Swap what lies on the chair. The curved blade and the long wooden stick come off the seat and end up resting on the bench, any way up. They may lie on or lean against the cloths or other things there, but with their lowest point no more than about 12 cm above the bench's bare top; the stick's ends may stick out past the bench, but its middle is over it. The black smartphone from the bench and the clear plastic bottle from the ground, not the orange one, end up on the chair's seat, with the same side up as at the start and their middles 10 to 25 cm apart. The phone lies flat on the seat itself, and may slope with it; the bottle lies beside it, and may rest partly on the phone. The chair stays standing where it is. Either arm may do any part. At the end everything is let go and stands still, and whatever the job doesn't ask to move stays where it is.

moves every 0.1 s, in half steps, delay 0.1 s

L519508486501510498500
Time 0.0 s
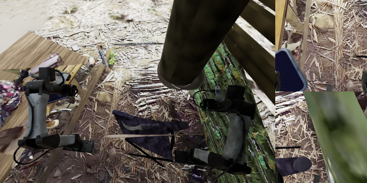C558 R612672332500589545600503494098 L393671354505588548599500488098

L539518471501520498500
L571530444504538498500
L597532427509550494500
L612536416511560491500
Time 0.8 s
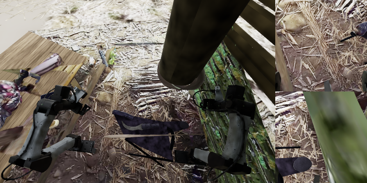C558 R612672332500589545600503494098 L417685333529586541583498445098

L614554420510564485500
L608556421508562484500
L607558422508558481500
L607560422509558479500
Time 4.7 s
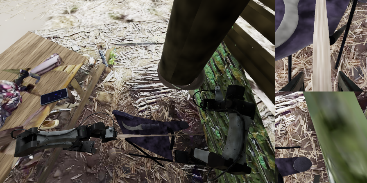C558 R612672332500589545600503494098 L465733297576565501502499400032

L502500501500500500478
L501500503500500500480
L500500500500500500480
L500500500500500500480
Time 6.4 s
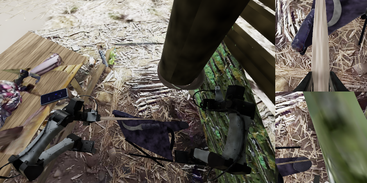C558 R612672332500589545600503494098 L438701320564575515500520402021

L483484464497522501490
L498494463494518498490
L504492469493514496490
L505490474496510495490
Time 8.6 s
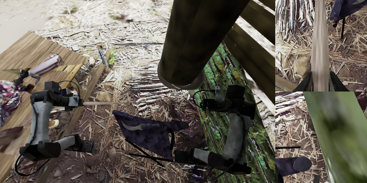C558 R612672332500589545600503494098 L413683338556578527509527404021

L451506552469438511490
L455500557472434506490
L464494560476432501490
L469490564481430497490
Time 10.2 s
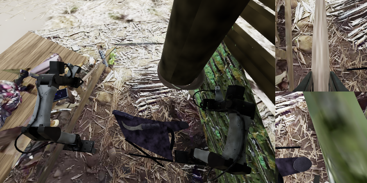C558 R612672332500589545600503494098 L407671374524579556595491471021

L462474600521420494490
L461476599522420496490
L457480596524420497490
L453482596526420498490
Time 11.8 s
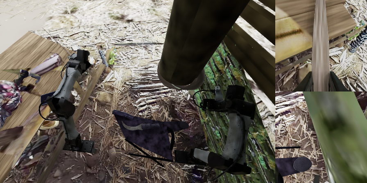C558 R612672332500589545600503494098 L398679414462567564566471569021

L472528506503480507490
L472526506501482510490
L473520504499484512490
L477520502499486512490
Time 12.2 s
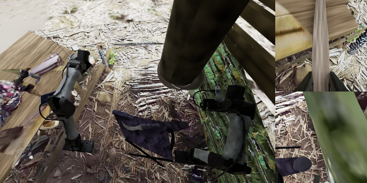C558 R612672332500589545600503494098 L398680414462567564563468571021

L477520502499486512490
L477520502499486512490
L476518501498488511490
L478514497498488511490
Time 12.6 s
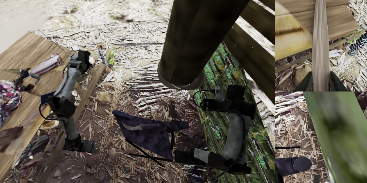C558 R612672332500589545600503494098 L397681415460566563562468572021

L482508495497492508490
L486504496498494506490
L491498496
L495496497
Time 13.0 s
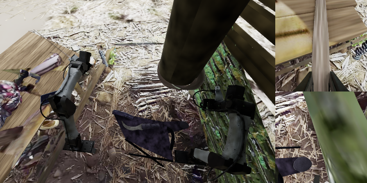C558 R612672332500589545600503494098 L396683415455565561560471575021

L497496498
L498496499
L500496500
L498496499
L500496500
L500496500
L498496499
L500496500
hold
hold
L500496500
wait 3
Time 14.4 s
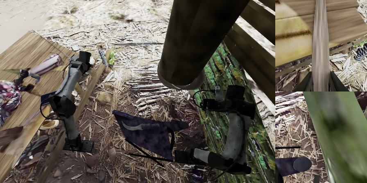C558 R612672332500589545600503494098 L395683415454565560559472575021

L504496501
L504496501
L504496501
L504496501500502500524
L504496501500502500524
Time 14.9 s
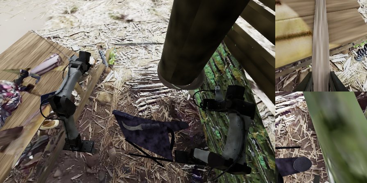C558 R612672332500589545600503494098 L394683415454565560559472575022

L504496501501502498521
L504496501
L504496501
L504496501
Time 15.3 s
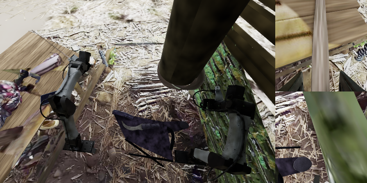C558 R612672332500589545600503494098 L394683415454565560560472575044

L507472490
L507448478
L498428456498498499500
L491428434496494499500
L468452397487488498500
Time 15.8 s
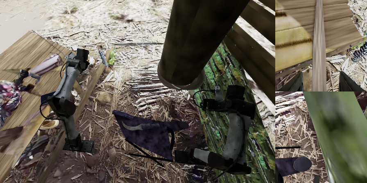C558 R612672332500589545600503494098 L394675412454565561559471575044

L448470369482480498500
L433482352481476497500
L422496350479474498500
L419508352477472499462
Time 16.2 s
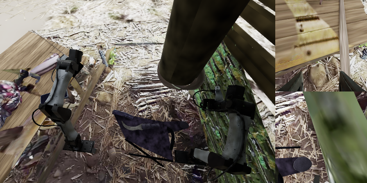C558 R612672332500589545600503494098 L388667394452569554554475580044

L424514355477474499462
L430514357477476499482
L432516354478476500500
L436516354478476500500
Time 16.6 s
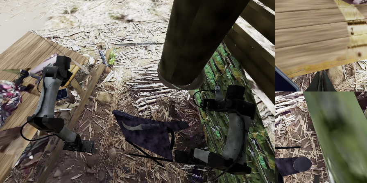C558 R612672332500589545600503494098 L376667372446574541543482588003

L439516354477476499500
L441518355477476499500
L442522356475476498500
L455524374475482498500
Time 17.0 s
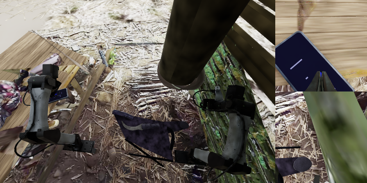C558 R612672332500589545600503494098 L365666349441576528530488595003

L467522394478486497500
L485522437481494497500
L497522469485500497500
L502520489488502497500
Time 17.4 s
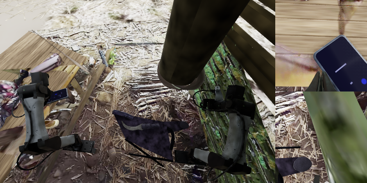C558 R612672332500589545600503494098 L359667334439577518522494597003

L502518494491502496500
L503516495492500497500
L503516495493500496500
L502514497493500496500
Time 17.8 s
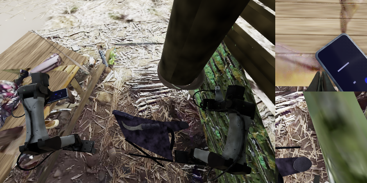C558 R612672332500589545600503494098 L359668333439577517523497597003

L501510498
L500506500
L500504500
L499504502
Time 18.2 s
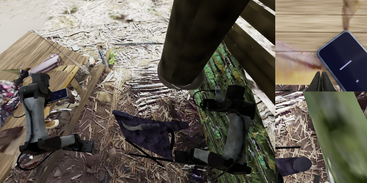C558 R612672332500589545600503494098 L359669333440578516523498597003

hold
hold
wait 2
L495514489500494500500
L489526481500486500500
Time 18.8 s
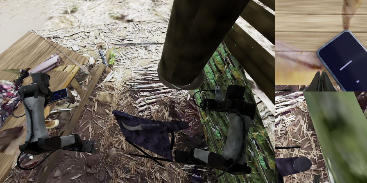C558 R612672332500589545600503494098 L359670333440579515523499597003

L486536474502482501500
L487530477509480504500
L490524486513480506500
L489518495512480508500
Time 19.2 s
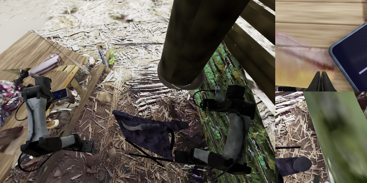C558 R612672332500589545600503494098 L358678328442581507516504599003

L489518502512480508500
L489520502511480509500
L491510503509484508500
L492498504509490508500
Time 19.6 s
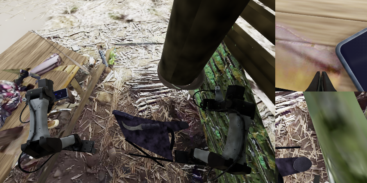C558 R612672332500589545600503494098 L358682328441581503508502600003

L496496502507494507500
L496496502506496506500
L497496501504496505500
L497496501504496505500
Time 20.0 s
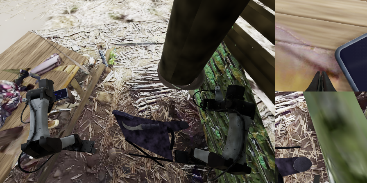C558 R612672332500589545600503494098 L357683328440580504505500600003

L499500512
L499502523
L493504532502502501500
L487506537500504500500
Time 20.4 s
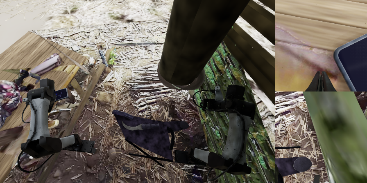C558 R612672332500589545600503494098 L357683329438578503504499600003

L482508541502510497500
L479508542501514496500
L477508542500516493500
L477510545500518493500
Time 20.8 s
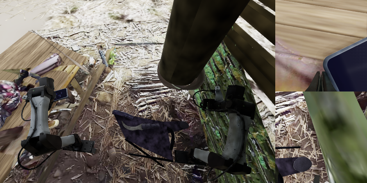C558 R612672332500589545600503494098 L353682333436576504506499600003

L477510549500518493500
L479510553501520491500
L481508557503520492500
L483508558503522492500
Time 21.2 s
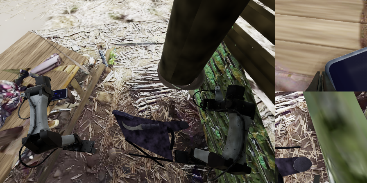C558 R612672332500589545600503494098 L349682336435576506510501599003

L486508560504522491500
L488508562504522491500
L490508565504522491500
L493510565504522491500
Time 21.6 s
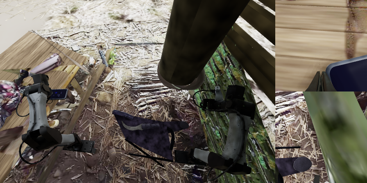C558 R612672332500589545600503494098 L345682341436576509516501599003

L494508563504522491500
L496510564504522491500
L498510554504518491500
L502510544507514490500
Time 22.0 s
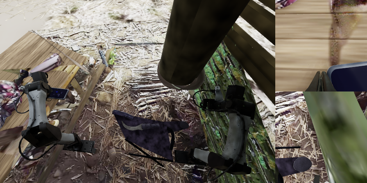C558 R612672332500589545600503494098 L344682346436576513522502597003

L504510537507512490500
L505510532507510490500
L507488526507510490500
L508468520507510490500
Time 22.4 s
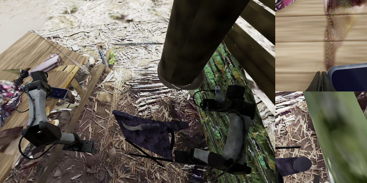C558 R612672332500589545600503494098 L343682348437576514524503597003

L516444516506510492500
L524428507506510494500
L549432509502512497540
L572450514499514497540
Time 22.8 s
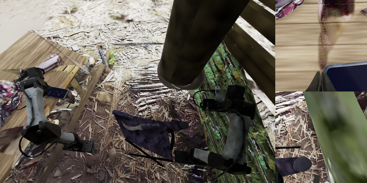C558 R612672332500589545600503494098 L345674349439577518527498596012

L592470525497516498540
L590478524496512499540
L578478521497508501540
L567476516499504502527
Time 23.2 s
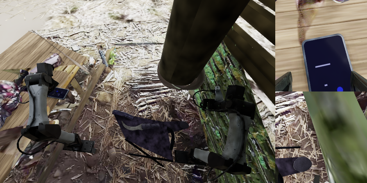C558 R612672332500589545600503494098 L360669355443578525538498592078

L535482504501500503513
L514486497501496503505
L499490494
L493488496
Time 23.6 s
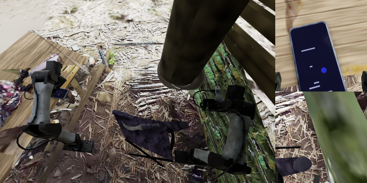C558 R612672332500589545600503494098 L367668357444578527541498591097

L496488499
L494488501
L496490502
L497496501
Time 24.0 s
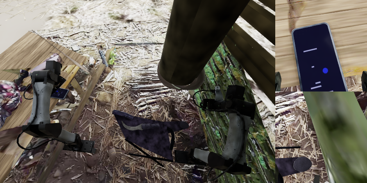C558 R612672332500589545600503494098 L367667356443578526540498592097

hold
hold
hold
L494508501498494496500
L488516499497488493500
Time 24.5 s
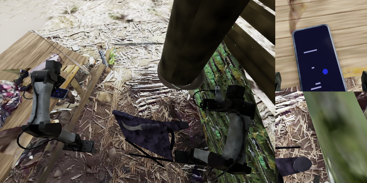C558 R612672332500589545600503494098 L367667356442577526539498592097

L480528501496478488500
L478536500497472483500
L483540501498472482500
L488544499499474480500
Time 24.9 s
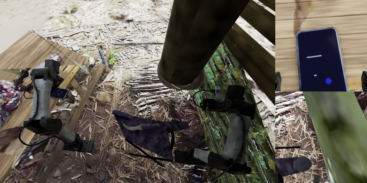C558 R612672332500589545600503494098 L362670357442580517528500596097

L497546498499482483500
L501548498500488486500
L507554500501494488500
L508552503504496491500
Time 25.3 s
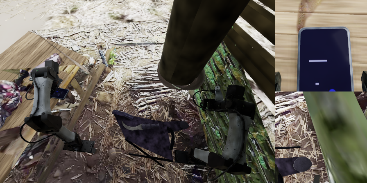C558 R612672332500589545600503494098 L360677356445583509518501598097

L508532506507498493500
L508510503511500495500
L509500501509500494500
L508502498506500494500
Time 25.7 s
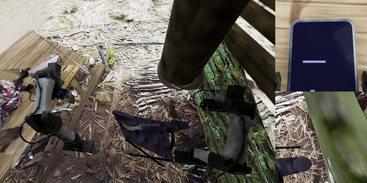C558 R612672332500589545600503494098 L360682357446583508517501599097

L508502498506500494500
L508502498506502494500
L507502497503502495500
L504500498
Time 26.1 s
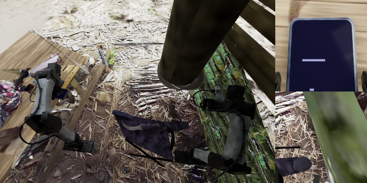C558 R612672332500589545600503494098 L361682357447584510517499599097

L503502499499500497460
L502502501498500499460
L499502497497500501460
L499500497497500501460
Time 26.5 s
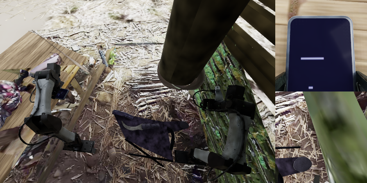C558 R612672332500589545600503494098 L361682357448585511517498599081

L499502497497500501460
L501482498498500503490
L501464498
L504452498502500516490
